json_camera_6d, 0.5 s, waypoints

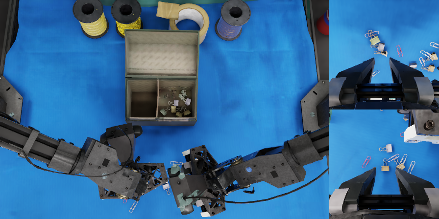R 52 185 723, -47 33 82, -29 -93 21, 33. L -73 176 723, -3 22 98, 97 -23 8, 27. Camera 781, 2 -23 -97
{"right": {"position": [0.052, 0.185, 0.723], "rotation": [-0.833, 0.133, -0.537, -0.287, -0.934, 0.214], "gripper": 0.033}, "left": {"position": [-0.073, 0.176, 0.723], "rotation": [-0.246, -0.948, 0.204, 0.969, -0.234, 0.082], "gripper": 0.027}}

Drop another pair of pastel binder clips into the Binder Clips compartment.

{"right": {"position": [0.052, 0.187, 0.720], "rotation": [-0.830, 0.134, -0.542, -0.291, -0.932, 0.214], "gripper": 0.033}, "left": {"position": [-0.075, 0.170, 0.718], "rotation": [-0.248, -0.947, 0.204, 0.968, -0.235, 0.084], "gripper": 0.027}}
